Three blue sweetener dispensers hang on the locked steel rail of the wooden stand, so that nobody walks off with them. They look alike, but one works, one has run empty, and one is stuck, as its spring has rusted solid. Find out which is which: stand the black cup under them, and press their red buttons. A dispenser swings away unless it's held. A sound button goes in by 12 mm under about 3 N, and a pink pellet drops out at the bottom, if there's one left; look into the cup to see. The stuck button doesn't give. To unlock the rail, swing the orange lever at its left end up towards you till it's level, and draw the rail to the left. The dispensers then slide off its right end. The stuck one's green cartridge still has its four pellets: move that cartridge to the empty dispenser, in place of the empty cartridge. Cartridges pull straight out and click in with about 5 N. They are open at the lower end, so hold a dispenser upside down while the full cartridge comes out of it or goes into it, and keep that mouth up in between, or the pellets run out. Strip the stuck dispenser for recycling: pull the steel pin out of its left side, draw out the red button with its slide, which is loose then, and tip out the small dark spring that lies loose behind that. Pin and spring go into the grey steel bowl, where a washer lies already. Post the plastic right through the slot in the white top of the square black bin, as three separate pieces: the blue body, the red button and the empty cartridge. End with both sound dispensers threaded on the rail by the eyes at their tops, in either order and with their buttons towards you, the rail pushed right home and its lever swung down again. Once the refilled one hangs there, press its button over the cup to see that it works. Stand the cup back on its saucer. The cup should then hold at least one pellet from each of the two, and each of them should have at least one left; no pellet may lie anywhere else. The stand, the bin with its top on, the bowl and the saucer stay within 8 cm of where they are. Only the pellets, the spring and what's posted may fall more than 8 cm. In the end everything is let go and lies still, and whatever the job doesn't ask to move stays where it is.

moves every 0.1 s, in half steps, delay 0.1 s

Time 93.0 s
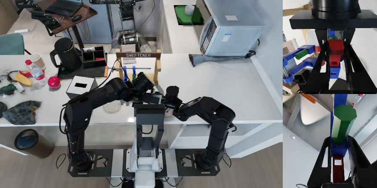C557 R493673361406510532478555419021 L504666352534583545479553418018

L507496496
L503498497
L503498497
L503498497
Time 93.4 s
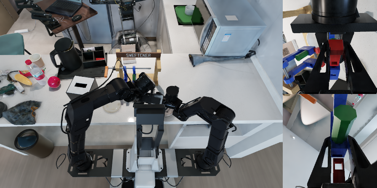C557 R493673361406510532478555419021 L505666352534583545478553418018

L503498497
L501498497
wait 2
L490480491501498497500
L479460482501496496500
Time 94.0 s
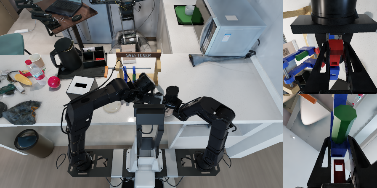C557 R493673361406510532478555419021 L505666351534583545479553418018

L462464494503488489500
L451476512506480479500
L437494521502472476500
L430502524502470474500
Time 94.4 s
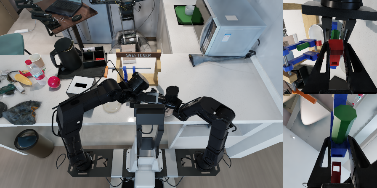C557 R493673361406510532478555419021 L499661351537578550492556417018

L428502524504470473500
L428502524504468473500
R499488503499504504490 L428502524504468473500
R500476506501510508490 L430504524504468473500
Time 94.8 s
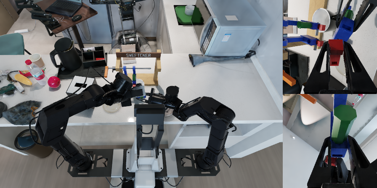C557 R493673361406510533478555419021 L487662357539570560521556420018

R502466506502512512490 L430504524504468475500
R501462502502510512490 L430504524504468475500
R503464501504510511490 L430506524504468473500
R501464502504510511490 L430506524504468473500
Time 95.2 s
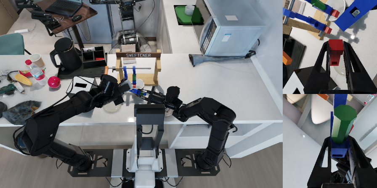C557 R493668363409504541467553422021 L475662362537561570548552429018

R501464502502510512490 L430506524504468475500
R501462502502510512490 L432506523506468475500
R503460501502512512490 L432508523504468473500
R503460501503512514490 L432508523504470473500
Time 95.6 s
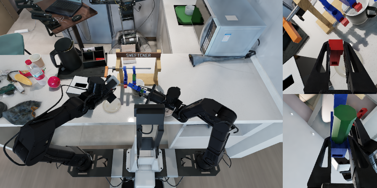C557 R494662365413497549457551426021 L463663367532552579571542443018

R500460500504510513490 L430506524504468475500
R501462502504510511490 L430508524504468475500
R501462502502510512490 L432508523504468475500
R503460501502510512490 L432510523502468476500
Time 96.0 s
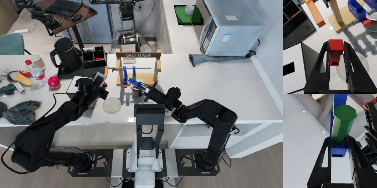C557 R494656366418490556447548431021 L450664372524545586588528462018

R503460501502510512490 L432512523502468476500
R503460501503512514490 L432514525502468476500
R501462502504512513490 L432514525500468475500
R501462502504510511490 L434516524500468475500
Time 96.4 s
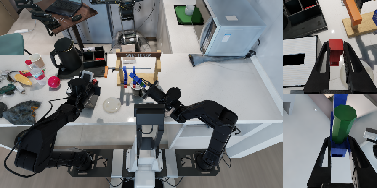C557 R495650368424483563437544436021 L438664377512539591598511482018

R501464504502510512490 L432514525502468476500
R501466504500510513490 L432516523501468477500
R501466502502510512490 L432516523501468477500
R499466503502510512490 L434514524502468476500
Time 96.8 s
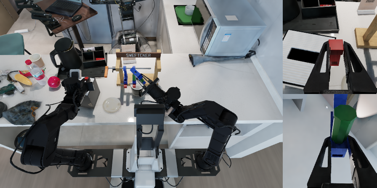C557 R495644369432477569428540443021 L426666382499535594600492504018

R497478499503506508490 L457512517500480487500
R497482499502504506490 L462514513499484490500
R499482503500506506490 L460510513501482485500
R499480503500506506490 L458510514501482485500
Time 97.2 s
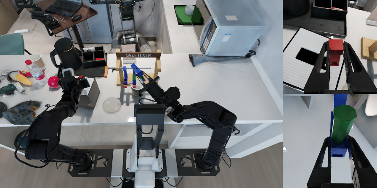C557 R496639370437473573423536447021 L418667385490535593596479518018

R497488499 L473508509499488492500
R497496497 L483512506499492496500
L487516504501494497500
L486520503499494498500
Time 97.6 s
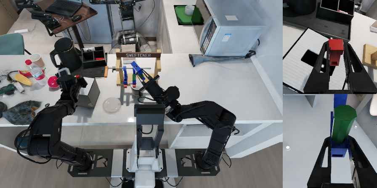C557 R496637371439471574421535449021 L414668387486535593593473524018

L487524500497494497500
L487522500499496496500
L487520500499496496500
L487522498497496497500
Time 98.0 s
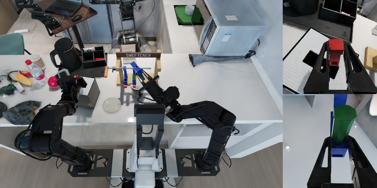C557 R495637370439471574422535449021 L412671388484534592592471527018

L491516499
L493510498
L496506499
L495506497
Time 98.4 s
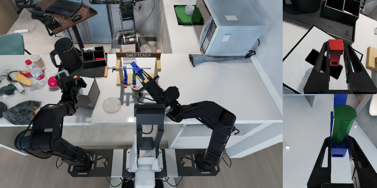C557 R495637370439471574422535449021 L411673388483535592591471528018

L497506499
L497506499
L497504499
hold
hold
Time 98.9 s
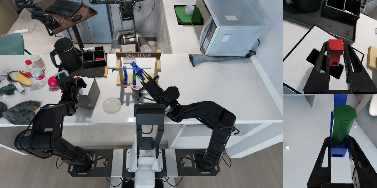C557 R495637370439471574422535449021 L410673388483535592591471529018

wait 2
L500516500
L500528500502498499500
L499536498
L501526497
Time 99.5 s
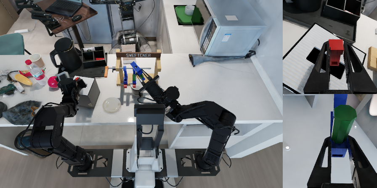C557 R495637370439471574422535449021 L410676388482534592591470529018

L502518499
L503514501
L502518499
L502520499
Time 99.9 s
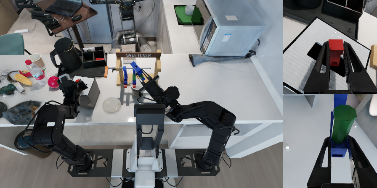C557 R495637370439471574422535449021 L410679388482534592591470529018

L500518500
L500518500
L502514499
L503508501
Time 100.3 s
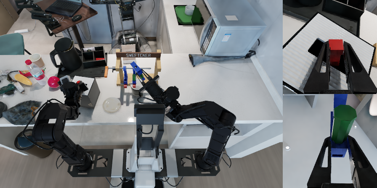C557 R495637370439471574422535449021 L410682388482535592591470529018

hold
hold
hold
hold
L502498499501500502521
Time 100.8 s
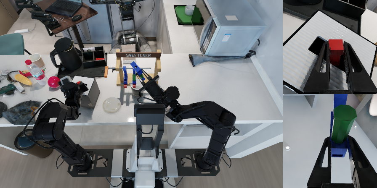C557 R495637370439471574422535449021 L410683388482535592591470529018

L502500499501500502521
L511462490503506501513
L518428479503508501500
L539402472515518501500
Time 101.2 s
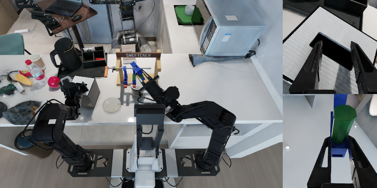C557 R495637370439471574422535449021 L411682386483538591591471529037

L559404468522530503500
L565436468520534504492
L566454470522534501492
L566470471520534502495
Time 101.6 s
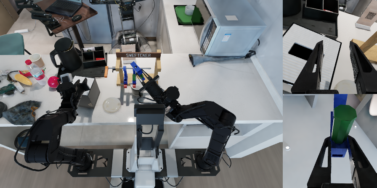C557 R495637370439471574422535449021 L422667381501526597595470507032

L564478472518534502500
L564478472518536502500
L564478472516536503500
L563478473516534503500
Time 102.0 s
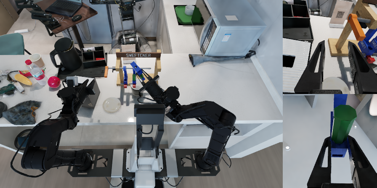C557 R495637370439471574422535449021 L435663376525515596594473479030

L564478472518534502500
L565480474518534502500
L565482474516534503500
L565484474516534503500
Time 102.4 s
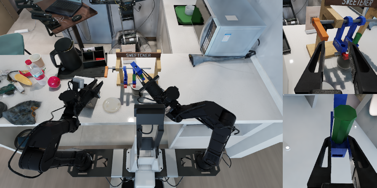C557 R495637370439471574422535449021 L448657371547504588586479454030

L565484474516536503500
L566484476514536504500
L564482478516534503500
L570480481516534503500
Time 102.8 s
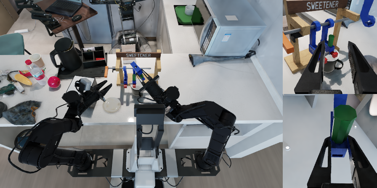C557 R495637370439471574422535449021 L461654366568496574573487433030

L573478486516534503500
L546488493511522501500
L547490501509520501500
L560488503511522503500
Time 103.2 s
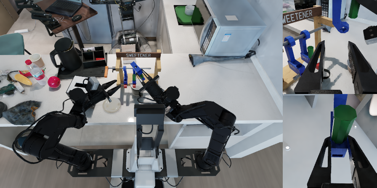C557 R495637370439471574422535449021 L472651363580491559558495419030

L560486503511522503500
L551492508507518502500
L542494511504512501500
L537498511504510501500
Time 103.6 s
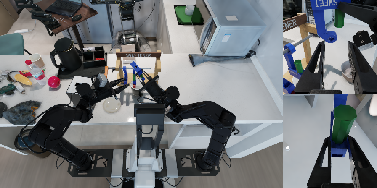C557 R495637370439471574422535449021 L482648364587489547548500412030

L530498509504508501500
L526498508503506501500
L521496506503506501500
L518496504503506501500
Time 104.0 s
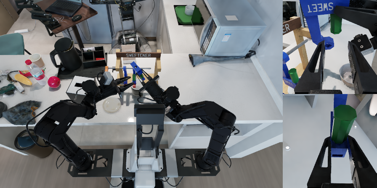C557 R495637370439471574422535449021 L488648366590488543543502410030

L516496505
L516498505502504499500
L516498505504506499500
L512498504
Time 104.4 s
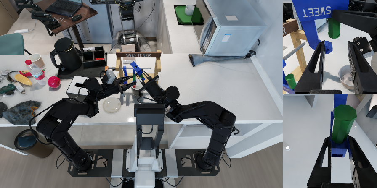C557 R495637370439471574422535449021 L490648367591488540541503409030

L505498503
hold
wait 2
L518492509496500501500
L532490519492500503500
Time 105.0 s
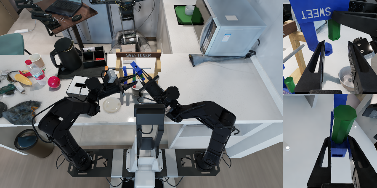C557 R495637370439471574422535449021 L492647367591488539539503408030

L541488520
L542494520
L528500509500502500470
L512504504500502500470
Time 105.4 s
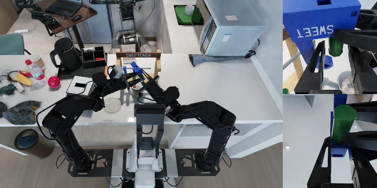C557 R495637370439471574421535449021 L499645371592489539539501408024

L503502501500500500483
L501502502500500500483
L500502500500500500483
L503512503
L506520504
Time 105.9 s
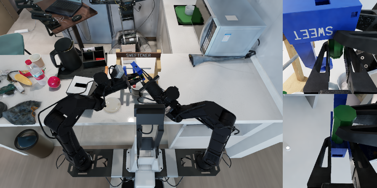C557 R496637370439471574421535449021 L499645371592489538539502408018

L508530504
L510540505
L512546504495500504490
L512550504491502505490
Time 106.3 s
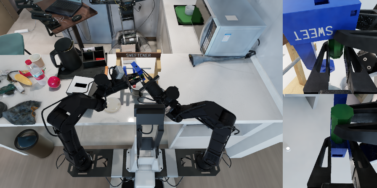C557 R496638371440472575421535449021 L500646372591485539540505408018

R499494496 L511550503490502508490
R498492494 L509546501490502508490
R498492494 L507540502489502506490
R503502503 L497502499
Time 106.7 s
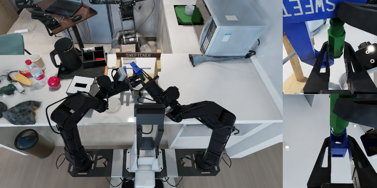C557 R495637370438471573422535448021 L502651372592488538538503408018

R503502503 L493484498
R503500503 L495484497
R503500503 L497488497
R503504503 L496492499
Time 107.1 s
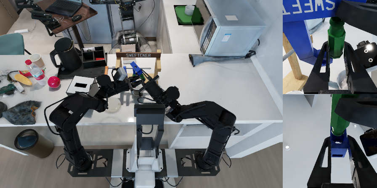C557 R495637370439471573422535448021 L502651372592490538538501407018

R501506504 L496494501
R501506504 L496494499
R501504502 L497494499
R501504502 L498496501
R501504502
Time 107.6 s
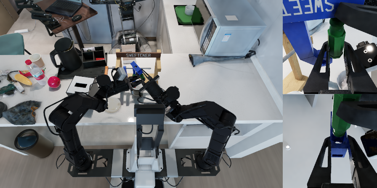C557 R495636370439471574421535449021 L501650371592489538538501408018

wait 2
L480506490
L463512479
L458504474
L462492475
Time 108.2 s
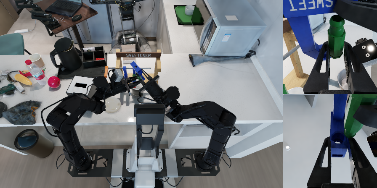C557 R495637370439471574422535449021 L497651370592489538539502408018

R503516497501496491490 L462464475
R504532494502492480490 L462446475
R509538495501494477490 L464436474
R511536494501494477490 L464428474
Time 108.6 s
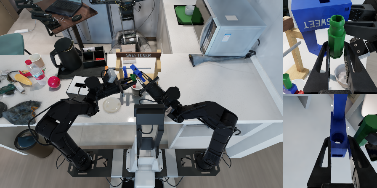C557 R495641369434476571427541446021 L490646365592491539539500408018

R510534492501490477490 L461428473
R511534494501490478490 L462430475
R512542492502490474490 L477454482
R513550489501488470490 L491480492
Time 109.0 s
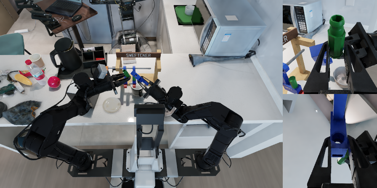C557 R497648367426487566439554441021 L484634361592490539539501408018

R513554487500488468490
R513554489502488468490
R513554487501486466490
R513554489499486466490
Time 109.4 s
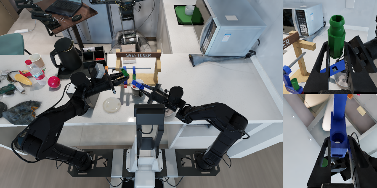C557 R498660364418505557460566437021 L483632360592489539539502408018

R513550489500486468490
R513552489502488468490
R509530495540484457490
R503504501576476451490
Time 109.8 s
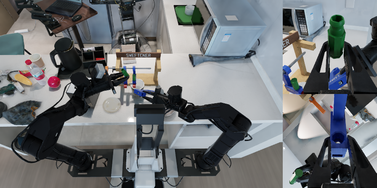C557 R501671361417525549487578439021 L483632360592489539539502408018

R501490504587474452490
R501490504589476451490
R501492502589476451490
R499492503587476452490
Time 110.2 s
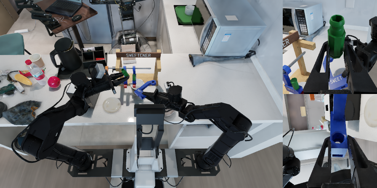C557 R501671361416526548529596500021 L483632360592489539539502408018

R499494503587474452490
R498494501587474452490
R487522506557488464490
R477548512530502475490
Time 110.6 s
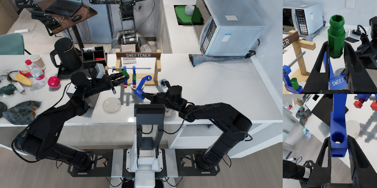C557 R501671362417525549553561559021 L483632360592489538539502408018

R477548506511502484490
R476558504509500482490
R476556510518504479490
R479544505512502485490
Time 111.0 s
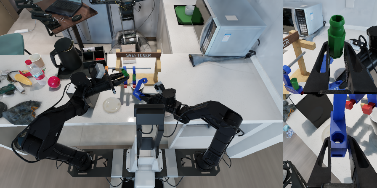C557 R497680364422528555562544565021 L483632360592489538539502408018

R478554503511502484490
R475558513518504479490
R477546506510500486490
R477554506509502484490
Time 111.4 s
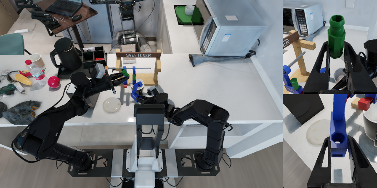C557 R494690366427533560568529567021 L483632360592489538539502408018

R475552513521504480490
R477542506514500485490
R477552506510502486490
R475552513518504484490
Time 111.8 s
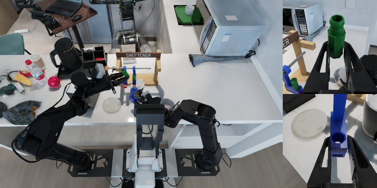C557 R491700368433535565573514567021 L483632360592489538539502408018

R475548506513502487490
R484552501507500489490
R487540504508502493490
R487540504506502494490
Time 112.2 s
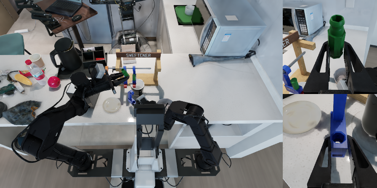C557 R488709370437535570575501567021 L483632360592489538539502408018

R489530499
R493522498
R494516500
R496522499
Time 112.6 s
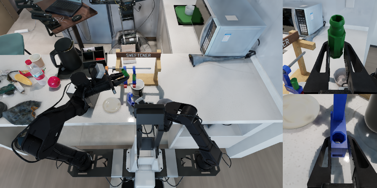C557 R486714370438535571575499566021 L483632360592489538539502408018

R497524499
R497520499
R497518499
R499518498
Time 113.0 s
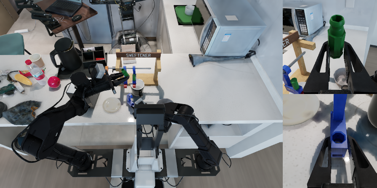C557 R486718371438535571575499566021 L483632360592489538539502408018

R499518498
R499512498
R499506498
hold
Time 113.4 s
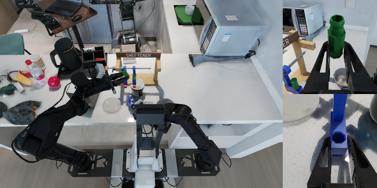C557 R486720371438535571575498566021 L483632360592489538539502408018

hold
hold
R499502498502500499516
R499502498502500499516
R499502498499500498513
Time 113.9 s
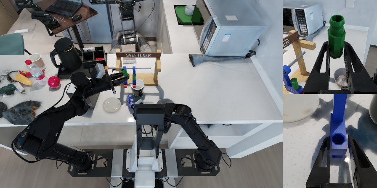C557 R486719371438534571575498566028 L483632360592489538539502408018

R501506497
hold
hold
hold
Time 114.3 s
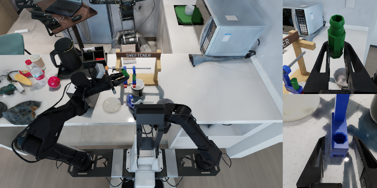C557 R486720370438534571575498566036 L483632360592489538539502408018

R518492479
R537482458500502500500
R542472463500506500500
R537468477500510500500
R539446510501522502500
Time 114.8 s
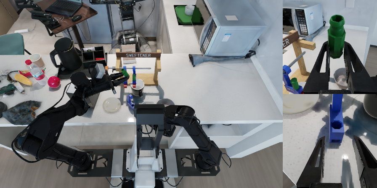C557 R492716365441535573577497564036 L483632360592489538539502408018

R542428532499532503500
R527416542501538504500
R506412544502538506500
R482422542501536504500
